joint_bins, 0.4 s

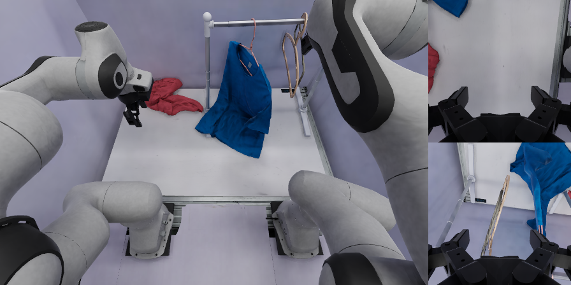R joints -22 -53 17 -139 18 118 117, 400 -289 531, 51 -3 -86, -8 99 -9, 85. L joints 0 -42 0 -154 1 113 46, 328 309 317, 0 2 -100, -100 1 0, 85. Camera -107 23 865, 50 1 -87, 0 -100 -2

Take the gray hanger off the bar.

110 135 146 140 130 137 164 255 128 128 128 128 128 128 128 255
